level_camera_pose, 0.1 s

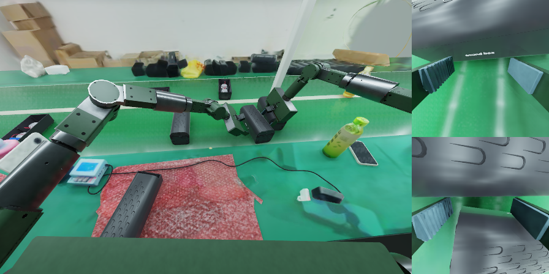R 323 473 594, -23 96 19, -19 -23 95, 86. L 196 495 566, 67 67 31, 21 23 -95, 86. Base. Head 0 46. Camera 527, 0 71 70, 100 1 0
R581618399477596519481477595086 L549624392567567531521523405086 B500500500 E500500

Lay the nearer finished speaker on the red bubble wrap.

R580619399478596519482477596086 L550622392567568530521522405086
